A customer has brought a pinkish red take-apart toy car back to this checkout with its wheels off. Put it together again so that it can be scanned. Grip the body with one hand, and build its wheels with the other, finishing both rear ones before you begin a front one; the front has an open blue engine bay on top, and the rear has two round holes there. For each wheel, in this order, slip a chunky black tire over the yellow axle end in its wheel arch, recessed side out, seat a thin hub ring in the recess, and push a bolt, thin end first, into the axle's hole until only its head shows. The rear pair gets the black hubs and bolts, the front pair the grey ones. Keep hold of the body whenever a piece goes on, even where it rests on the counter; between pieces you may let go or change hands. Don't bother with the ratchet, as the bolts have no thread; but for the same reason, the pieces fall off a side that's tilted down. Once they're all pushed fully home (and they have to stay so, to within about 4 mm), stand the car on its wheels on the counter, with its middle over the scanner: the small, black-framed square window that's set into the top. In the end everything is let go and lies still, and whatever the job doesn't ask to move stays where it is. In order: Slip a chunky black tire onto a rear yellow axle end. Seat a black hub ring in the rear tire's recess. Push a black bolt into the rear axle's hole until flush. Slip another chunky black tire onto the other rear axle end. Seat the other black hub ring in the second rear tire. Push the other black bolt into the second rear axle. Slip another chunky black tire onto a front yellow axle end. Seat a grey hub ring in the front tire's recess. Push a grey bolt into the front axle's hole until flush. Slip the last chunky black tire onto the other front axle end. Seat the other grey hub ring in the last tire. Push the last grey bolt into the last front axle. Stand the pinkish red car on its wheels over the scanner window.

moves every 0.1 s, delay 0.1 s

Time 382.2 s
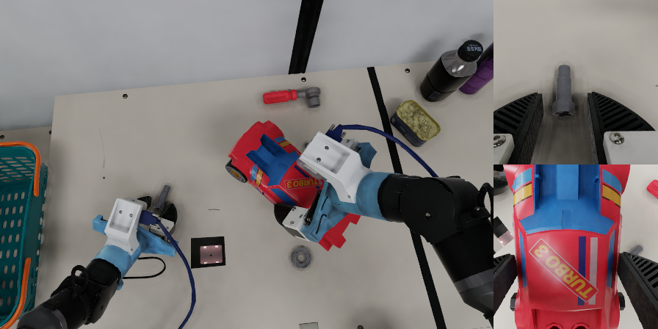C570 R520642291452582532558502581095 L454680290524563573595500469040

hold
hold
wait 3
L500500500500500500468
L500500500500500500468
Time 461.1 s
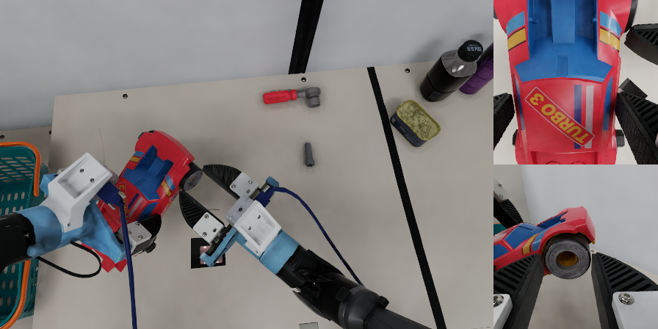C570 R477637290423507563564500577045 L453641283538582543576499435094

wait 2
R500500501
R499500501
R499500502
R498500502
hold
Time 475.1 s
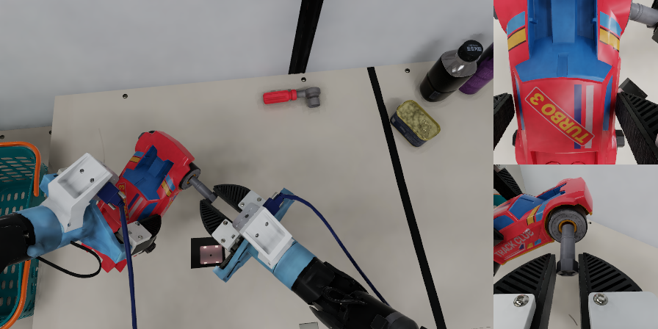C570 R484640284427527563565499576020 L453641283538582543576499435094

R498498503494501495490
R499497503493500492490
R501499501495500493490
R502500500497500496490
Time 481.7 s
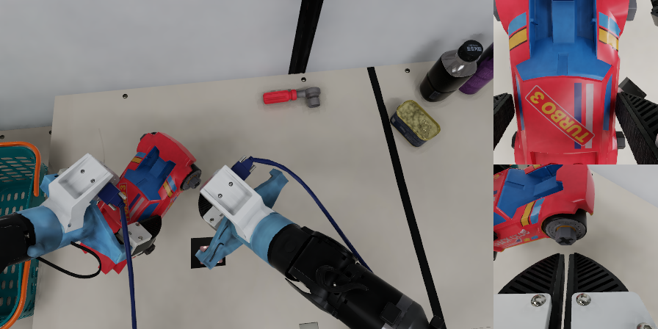C570 R483638285442564550566500575004 L453641283538582542575499434094

R505503497
R504503498
R502502499
hold
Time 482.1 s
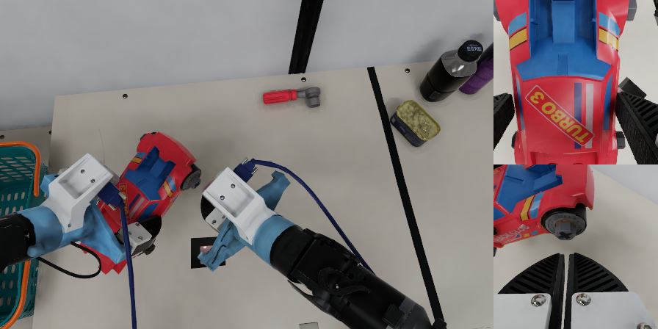C570 R484639284443565550566500575004 L453641283538582542575499434094

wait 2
R503501496503500504506
R506502493507500508506
R511502488513500515518 L501499501
R506499483513496519515 L502499501
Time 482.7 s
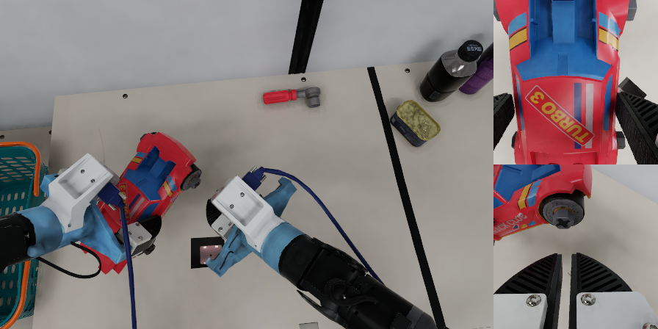C570 R488641282440559554566499575015 L453641283538582542576499435094

R506496488514499517509 L501499502
R506493492514501516508 L504496505
R510492497515504515508 L507494508
R509493501511505510505 L512492513501501500490
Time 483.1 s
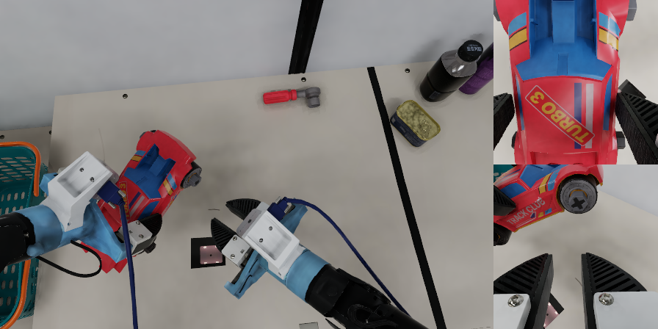C570 R490642277430541558564501577029 L454639284538582544576499435094

R504492503506503506500 L515492516
R500491503504501504500 L520490521
R499493503503500503500 L524488525
R499495502 L527486528499500500490
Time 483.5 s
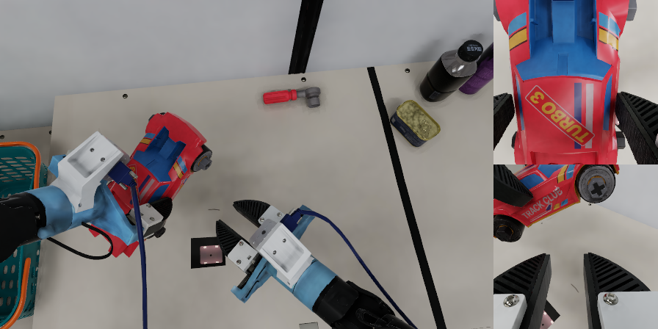C570 R491641277429536561565500576030 L460635292539581545576500435094

R499496502 L528486529
R500497502 L529485530499500500490
R500499501 L529485531
L523487525500500500490
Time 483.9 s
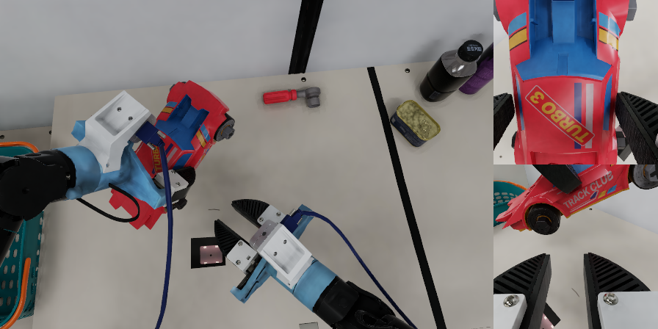C570 R491640277428533561565500576030 L470628303540580545576499435094

L517490518
L509496509
L503500503
L500503500
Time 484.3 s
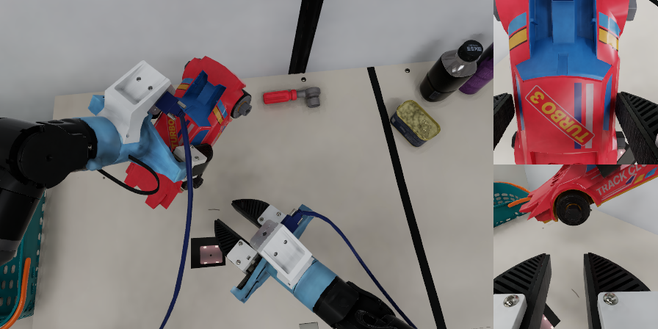C570 R491640277428533561565500576030 L474625308540579546576499435094

L499504500
L500503500
L500503500
L500502500
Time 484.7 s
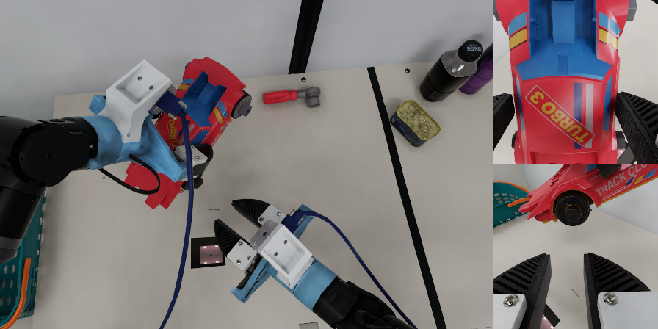C570 R491640277428533561565500576030 L474626308540580545576499435094

hold
hold
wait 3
R494499510501501501500
R487498519502501503500
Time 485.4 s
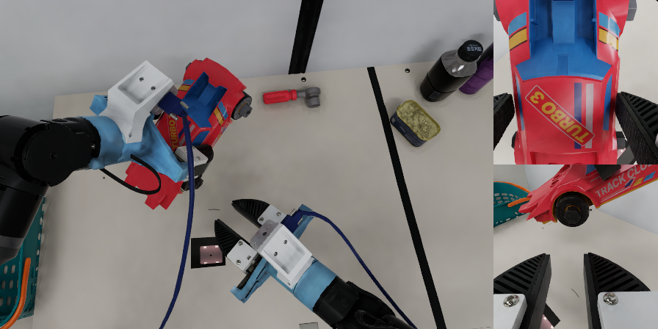C570 R491641278429534561565500576030 L474626308539580545576500435094

R481495525503501504500
R476489527505500506500
R482488518505499505500
R489489510504499503500
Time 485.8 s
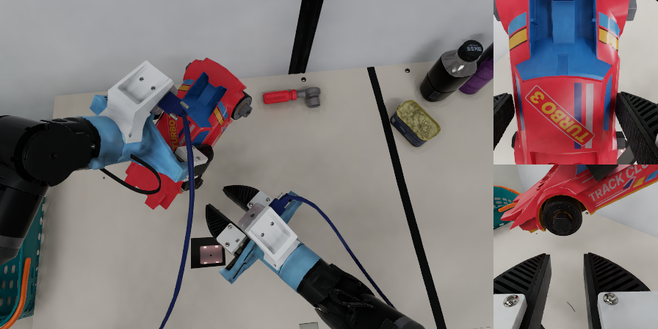C570 R485642285429530563566500575030 L474626308539580545576500435094

R495491503503499502500
R496492502
R497492501
R497493501
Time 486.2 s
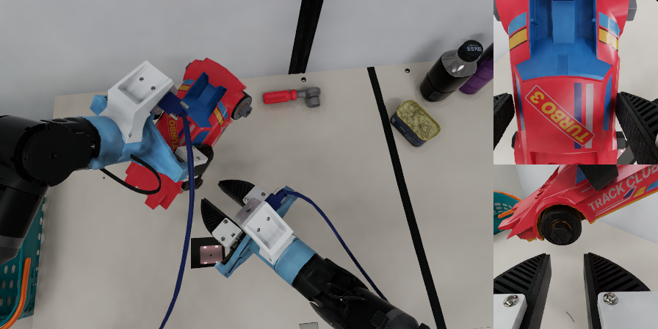C570 R485641286428529563566500575030 L474626308539580545576500435094

R498494501
R498496501
R499498500
hold
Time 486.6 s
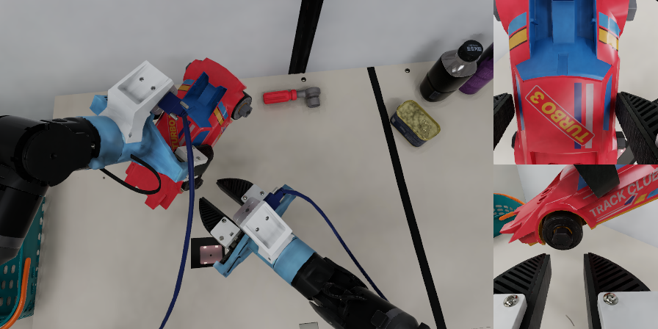C570 R484640286428527563566500575030 L474626308539580545576500435094

hold
hold
R498500501499499500500
R496500501
R494501501499498500500
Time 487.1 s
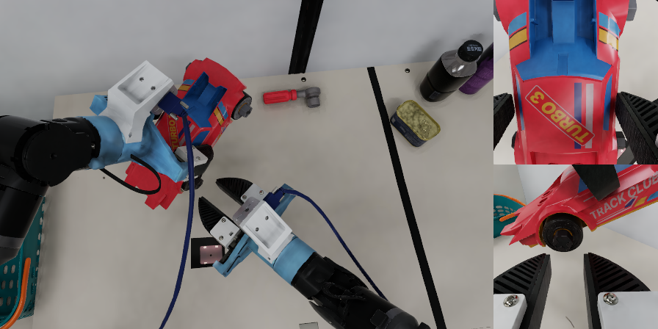C570 R483639286427527563565500576030 L474626308539580545576500435094

R493505500
R493506500
R494504501
R494501502
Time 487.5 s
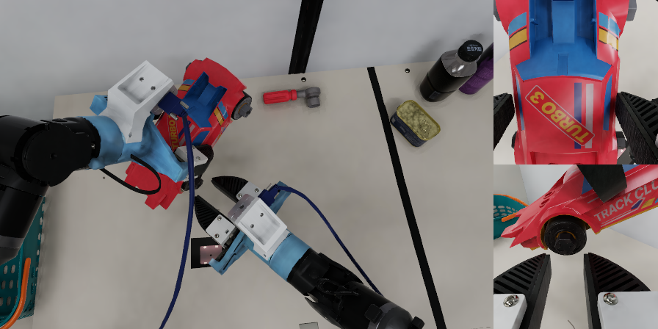C570 R482640287426528562564500576030 L474626308539580545576500435094

R495500502
R496500500
R498502499
R499502499
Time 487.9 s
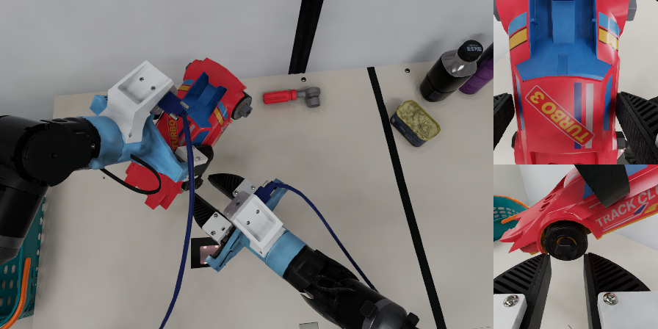C570 R481639288426527562564500577030 L474626308539580545576500435094

R499502499
R499502499
R499502499
R500502499
R500503500
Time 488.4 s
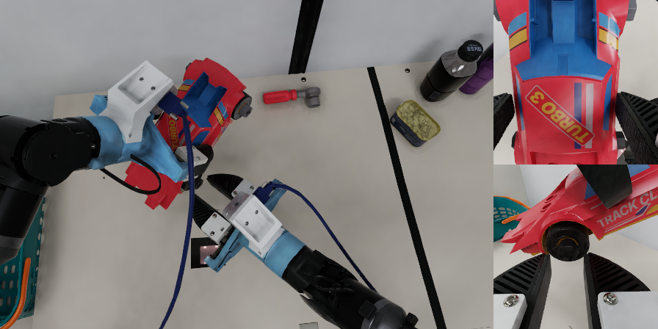C570 R480639288426527562564500577030 L474626308539580545576500435094

R500502500
R500502500
hold
hold
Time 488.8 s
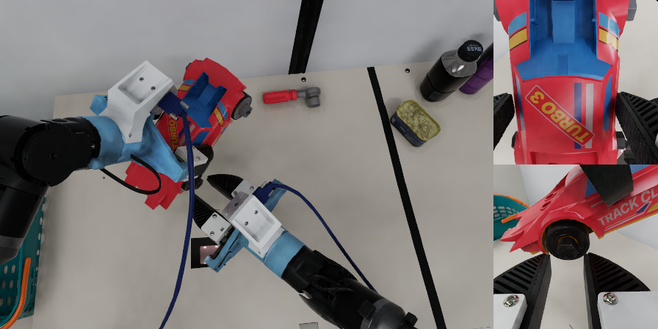C570 R480640288426527562564500577030 L474626308539580545576500435094

hold
R499500501
R497500502501500500500
R498500502
R499499501
R499498501
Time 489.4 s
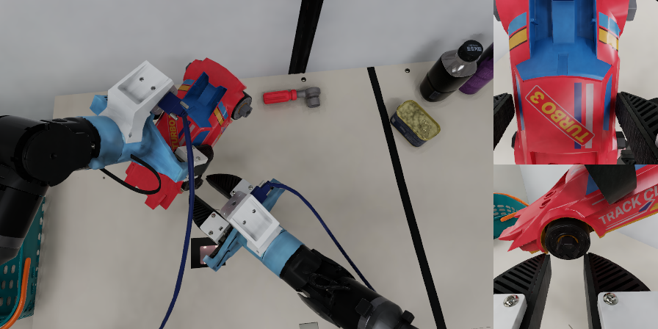C570 R480641288427528562564500577030 L474626308539580545576500435094

R499497501
R499497501
R500497500
R500498500
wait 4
R499500501
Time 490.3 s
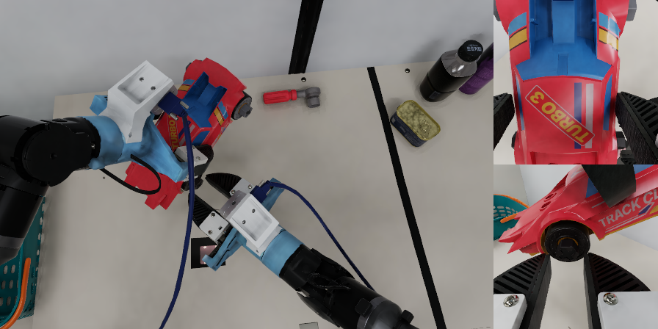C570 R479640288426527562564499577030 L474626308539580545576500435094

R497500503
R496500504
R495500504
R496499504
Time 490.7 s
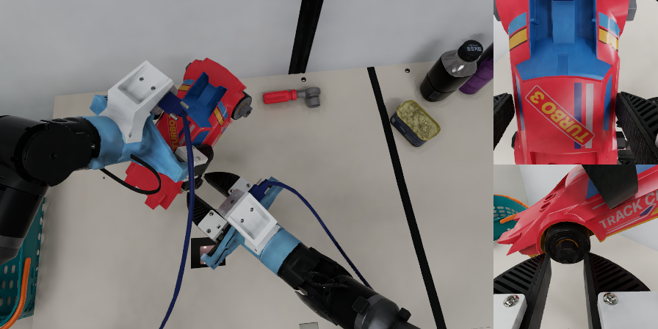C570 R479640289426527562564499577030 L474626308539580545576500435094

R496500504
R496500503
R497500503
R497500503
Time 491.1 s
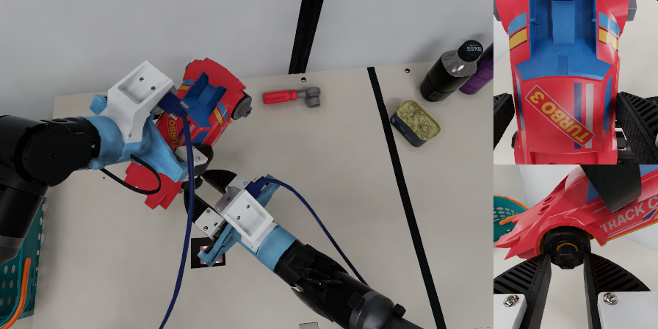C570 R477640290426527562564499577030 L474626308539580545576500435094

R498500502
R498500502
R499499502
R500500501
R501500500
R502500499
R503500499
R505500497
R507500495
R509500493
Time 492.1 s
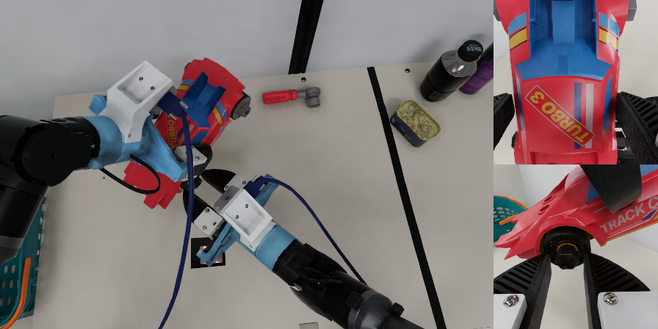C570 R478640289426527562564499577030 L474626308539580545576500435094

R510500492
R510501492 L498501501
R509501493 L497501501
R507500495 L497501501
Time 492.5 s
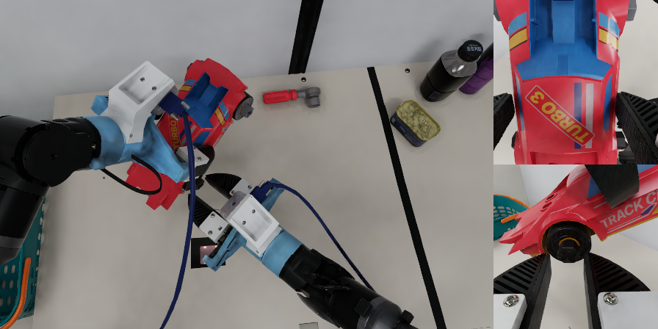C570 R480640288426527562564499577030 L475626307540580545576499435094

R505500497 L497501501
R504500498500500500477 L498501501
R503501498500500500477 L498501501
R503501498500500500487
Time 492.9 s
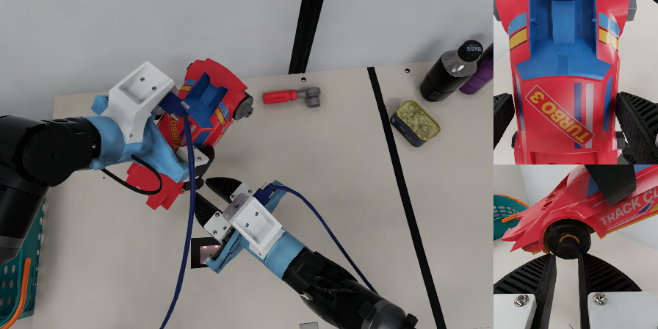C570 R480640287426527562564499577006 L475626307540580545576499435094

R503501498
R503501499
hold
hold
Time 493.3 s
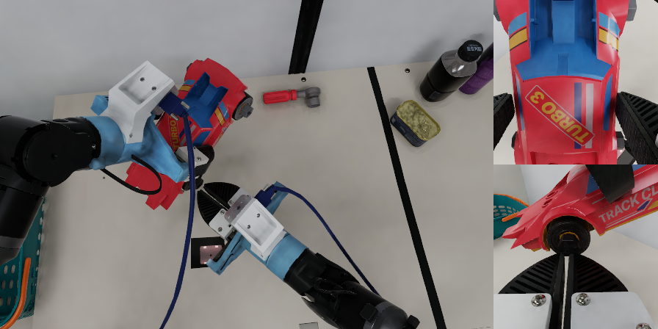C570 R481640287426527562564499577004 L475626307539580545576499435094

R499500501
R497500502
R496500503
R495500504
R494500505
R494499505
R494499505
R494499505
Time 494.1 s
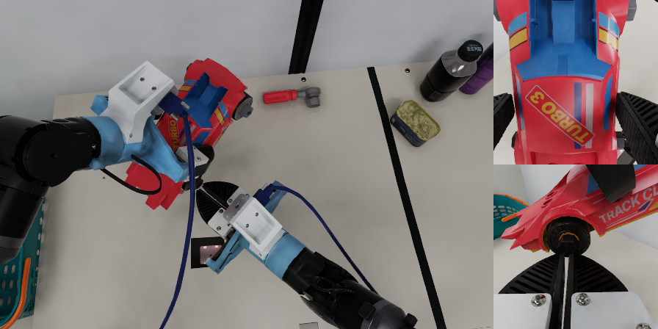C570 R480640287426527562564499577004 L475626307539580545576499435094

R495499504
R495499504
R495499504
R496499503
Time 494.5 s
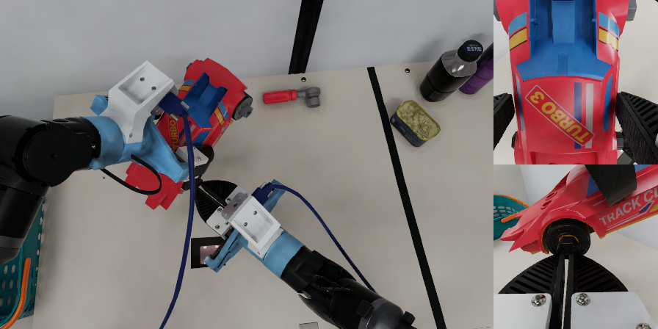C570 R480640288426527562564499577004 L474626308539580545576500435094

R497499502
R498499502
R499499501
R500500500
R502500498
R504500496
R507500494
R508500493
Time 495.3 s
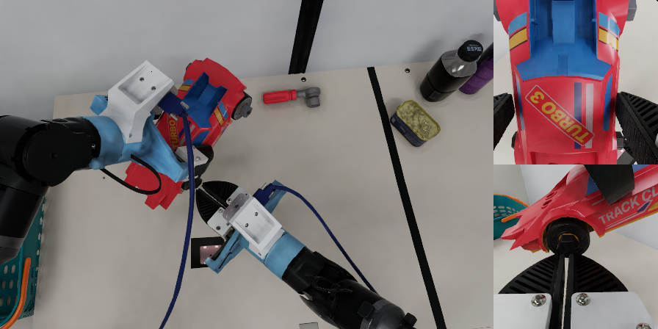C570 R481640287426527562564499577004 L474626308539580545576500435094

R508500493
R508500493
R505500495
R503500498
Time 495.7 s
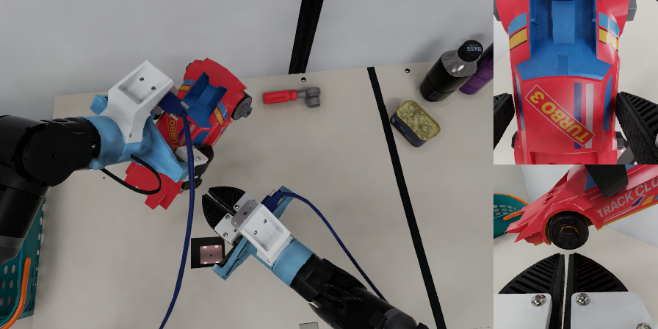C570 R484640284426527562564499577004 L474626308539580545576500435094

hold
hold
hold
R507502494
R514504488
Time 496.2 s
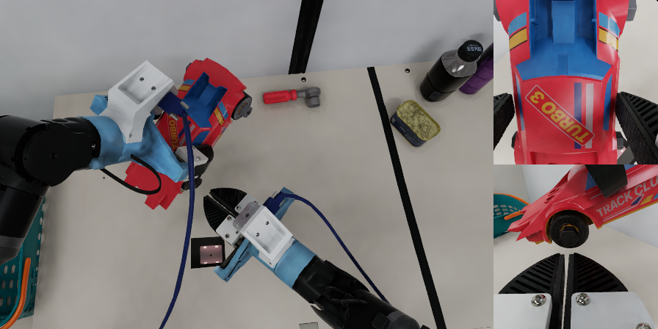C570 R484640284426527562564499577004 L474626308539580545576500435094

R523506485501499499508 L501505496498498501490
R528506485502498499508 L501510492497495502490
R529507484501496499525 L501517487496491502490
R528509482501494498520 L501519483495488503490
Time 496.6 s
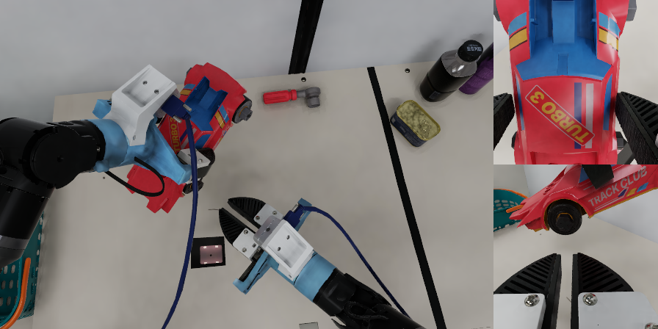C570 R493642279426527561563498578019 L475630305536583543578498438094

R526514480499493496530 L501520479495485503490
R524518479498492494520 L501520477494482504490
R524525477496492492530 L501522474494480504490
R525530474493492491521 L501523473493478503490
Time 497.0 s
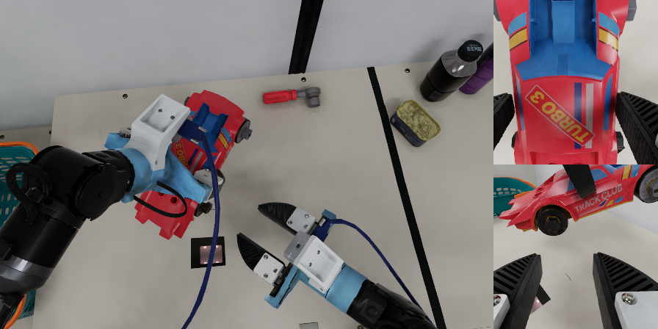C570 R503646273423531555557496582056 L476639297525588541588497453094

R526537470491492489531 L500523472493478503490
R526541468489492488521 L500523471493477503490
R523538471489494488520 L499523471493477503490
R519533475490496490510 L497524469492477502490
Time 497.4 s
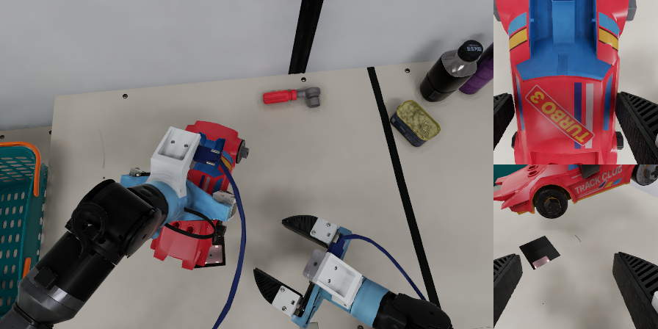C570 R512658263423545545549498587090 L479647287513592537597496476094

R512520485493498494506 L496526468491477502490
R506510493496500497500 L495527468491478502490
R502503499 L495528470491479502490
R501501501 L495530472490480503490
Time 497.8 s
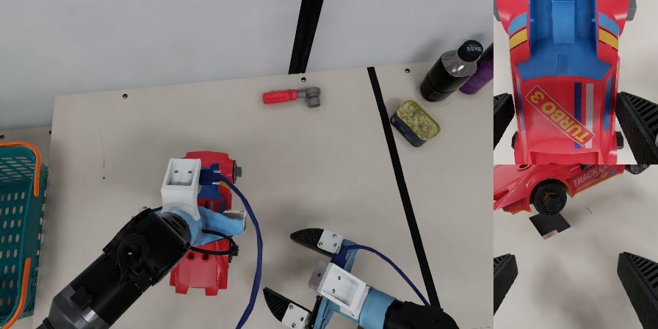C570 R514662259424551541548500588095 L480656277506595530600493500094

R502502502 L494530476491483504490
R502502502 L493531480491487504490
R501502502 L492528485493492505490
R501502501 L492525490494495506490
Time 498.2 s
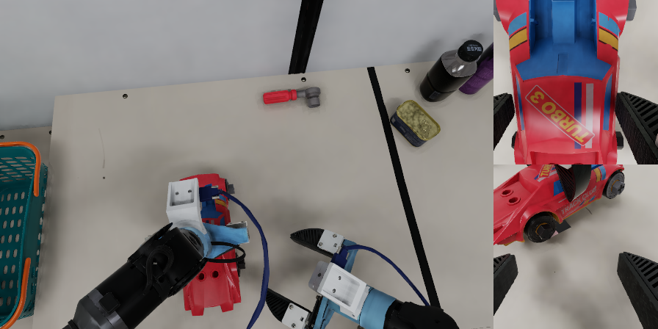C570 R514662259424551541548501588095 L480665270501598522599496517094

R502502502 L495516495497498505490
R501501502 L496508498498499504490
L495504499
L495502499
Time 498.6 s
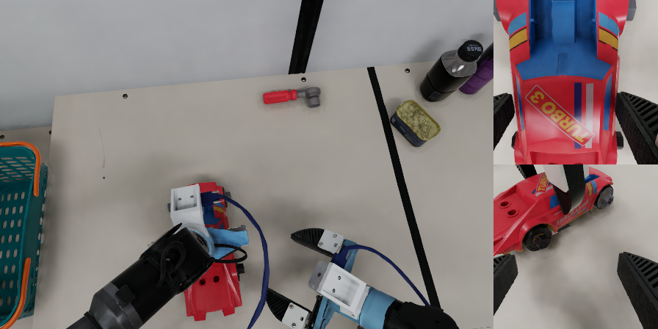C570 R515662259425552541548500588095 L480668269498598519598498518094

L495501499
L495501499
L495501499
L496501499
L496500500
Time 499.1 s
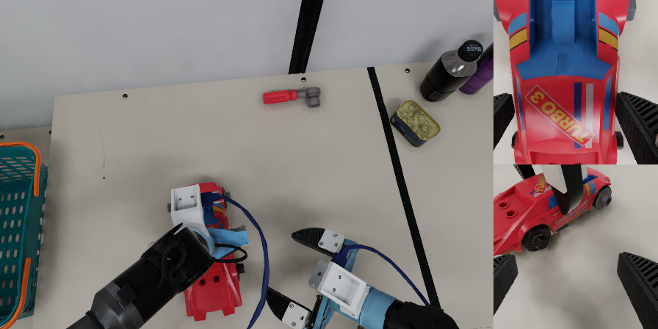C570 R515662260425552542549500587095 L480668269498598519598499519094

L497500500
hold
hold
hold
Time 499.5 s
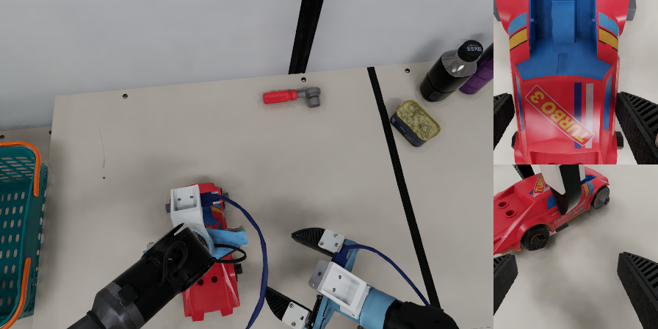C570 R515662260425552541549500587095 L479669269496598519598500519094

hold
L500502500
L500504500
L500506500499500501490
L499508499
L499506499
L499503499
L500502499
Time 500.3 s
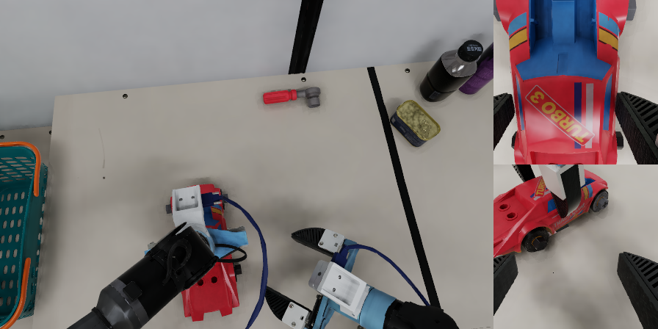C570 R515662260425552541549500587095 L479670269495598518598502519094

L500502499
L500502499
L500502499
L500502499499500500514
L500502499
hold
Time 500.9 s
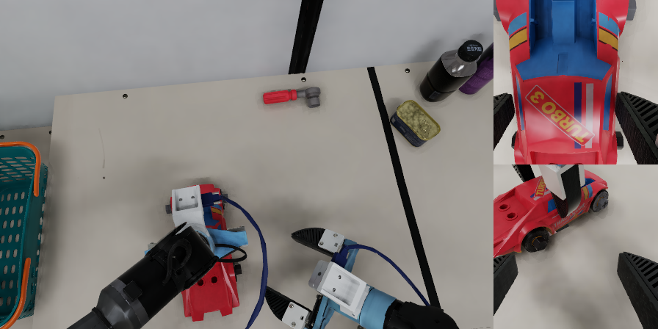C570 R515662260425552541549500587095 L479670269495598518598502519095

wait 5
L500497500501500499500
L501493500
L501489501502500498500
L501485501503500498500
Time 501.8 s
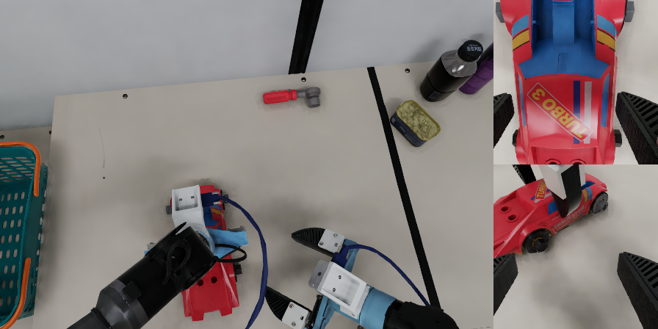C570 R515662260425552541549500587095 L479669269495598518598501519095

L500481500503500499500
L500479500
L499478499501500502500
L498479498501500504500
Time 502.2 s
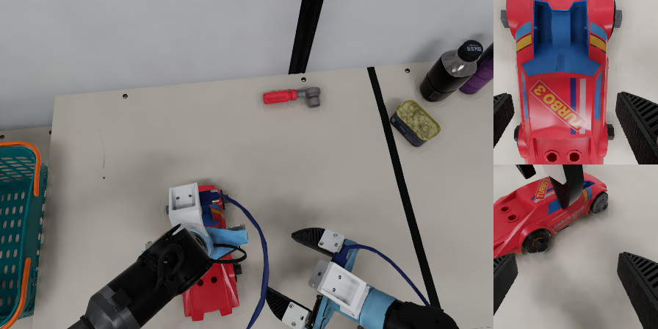C570 R515662260425552541549500587095 L479664269497598521598499519095

L497485498500500503500
L497491499
L497495500
L498496500
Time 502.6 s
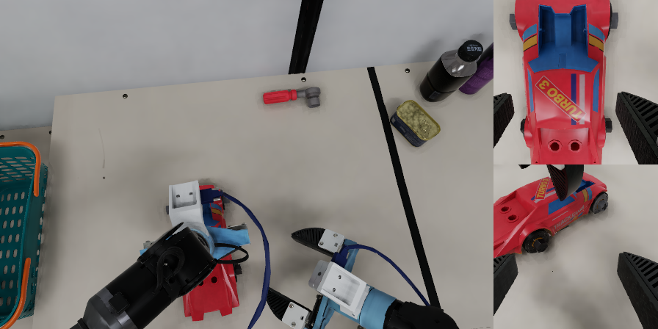C570 R515662260425552541549500587095 L479662269495598520598501519095

L498496500
L498496500
L498496500
L499497501
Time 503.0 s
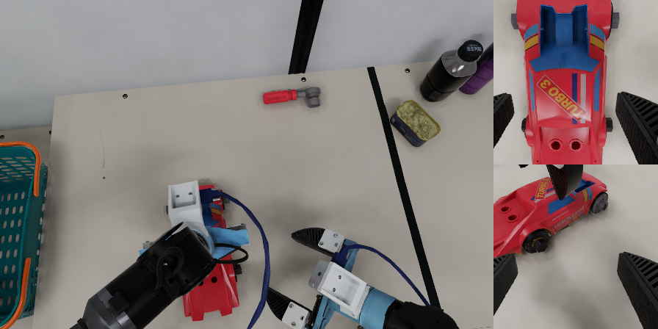C570 R515662260425552541549500587095 L479661269495598520598501519095

L499498501
hold
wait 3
L499492499505501501500
L498483499510502501500
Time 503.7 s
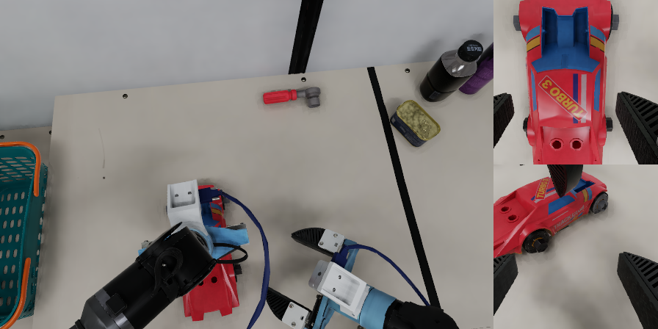C570 R515662260425552541549500587095 L479660269495597522598501518095

L488484489508508497500
L477491480503515494500
L474498474501520491500
L477500474502522488500
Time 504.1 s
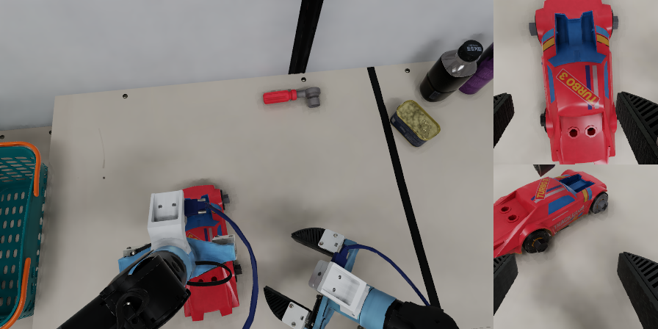C570 R515662260425552541549500587095 L472654264502596528600497506095

L482502474504522487500
L484503474506523486500
L486504476509521486500
L488504478512520487500
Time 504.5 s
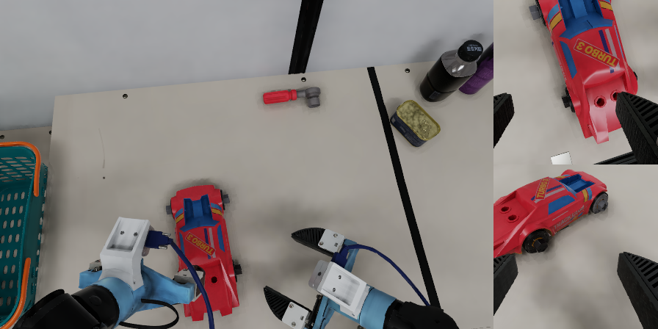C570 R515662260425552541549500587095 L464654254522593530597483481095

L489504483517517489500
L489504487521515490500
L487506492524511493500
L486507495526509495500
